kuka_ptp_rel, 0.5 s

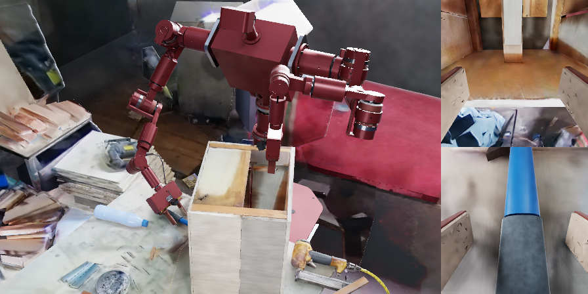R joints 156 -74 -128 -41 86 58 -95, 379 -157 18, 11 70 -71, 99 -15 0, 63. L joints -51 67 0 -93 -105 95 0, 428 261 475, 1 -1 -100, -94 -33 -1, 65. Camera 1680 739 1450, -73 -39 -56, -47 88 0

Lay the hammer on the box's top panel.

R: PTP_REL {A1 -0.76, A2 -1.18, A3 4.75, A4 2.37, A5 -2.81, A6 1.63, A7 -2.91}
L: GRIP(63.0)
